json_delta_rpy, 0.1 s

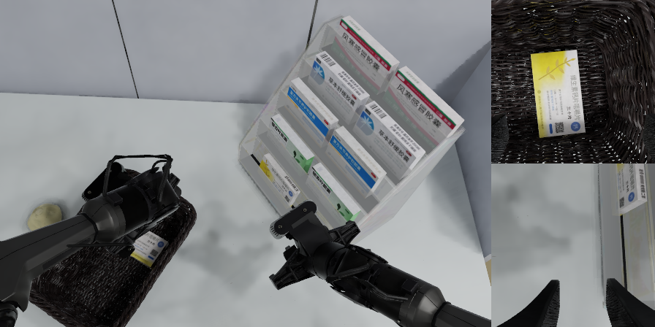R 250 -131 150, 48 19 -86, 56 -82 13, 35. L 302 156 136, 24 26 -93, 82 -58 5, 99. Camera -20 -7 897, 50 -3 -86, 1 -100 4

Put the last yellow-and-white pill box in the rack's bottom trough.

{"right": {"grip": 0.36}, "left": {"position": {"x": -1.9, "y": 1.6, "z": -0.4}, "rotation": {"roll": 0.1, "pitch": 0.4, "yaw": 0.9}}}
